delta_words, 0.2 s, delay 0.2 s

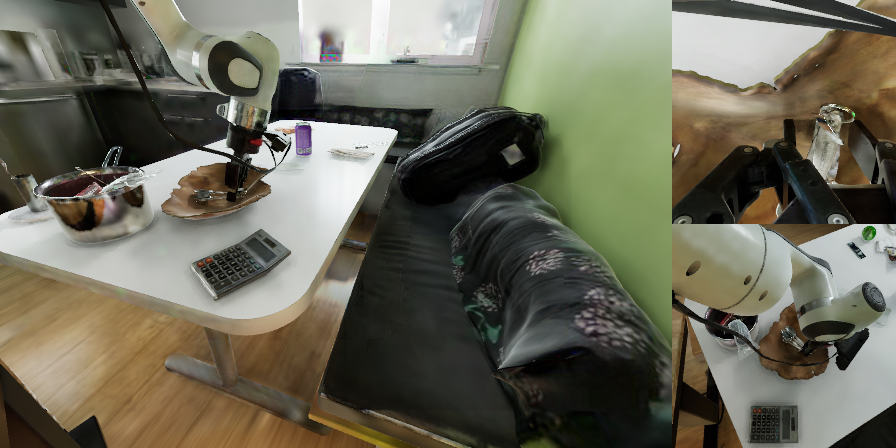R -247 284 624, -27 95 -15, 6 -14 -99, 44. Camera 314, 1 50 86, 100 -3 0

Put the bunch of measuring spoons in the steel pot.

R up 1 tipaway 0 close 43
